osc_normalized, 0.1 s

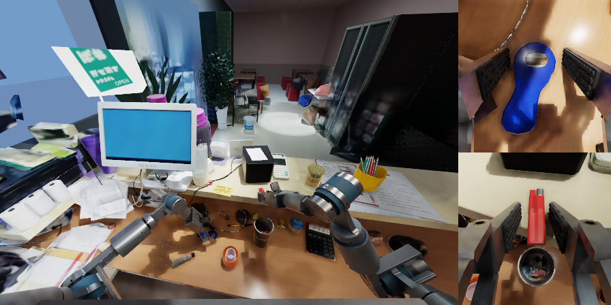R 510 -148 310, 72 12 -69, 17 -99 0, 33. L 493 91 13, 8 -45 -89, -98 -18 0, 61. Base. Camera 47 0 839, 83 0 -56, 0 -100 -1

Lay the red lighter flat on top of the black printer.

[0.001, 0.002, 0.000, 0.000, 0.000, 0.000, 0.50, 0.002, -0.004, 0.005, 0.000, 0.000, 0.000, -0.09, 0.000, 0.000, 0.000]
